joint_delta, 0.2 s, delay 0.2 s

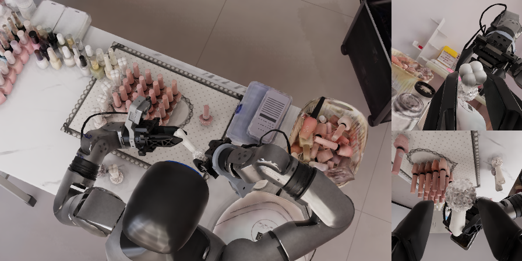R joints -102 -62 56 -29 -55 -64 22, 206 16 196, 20 57 -80, -95 32 -1, 43. L joints -10 35 12 -16 -72 43 -61, 220 77 202, 20 -91 37, -83 4 56, 22. Camera -163 -116 1320, 34 14 -93, 38 -93 0

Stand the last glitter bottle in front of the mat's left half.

R484315455523607453450476 L551506540483509472500478
